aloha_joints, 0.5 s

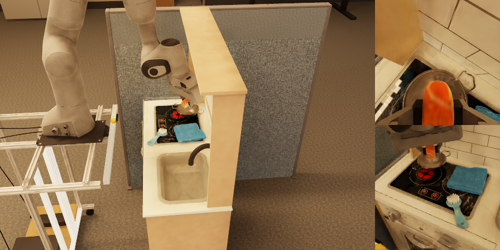R joints 12 21 1 -151 13 186 11, 452 85 70, 24 4 -97, 54 -83 10, 29. Camera 326 -1119 843, 8 80 -60, 99 -10 0
[0.212, 0.370, 0.025, -2.633, 0.231, 3.252, 0.199, 0.37]

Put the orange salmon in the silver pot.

[0.166, 0.498, 0.064, -2.594, 0.221, 3.338, 0.197, 0.34]
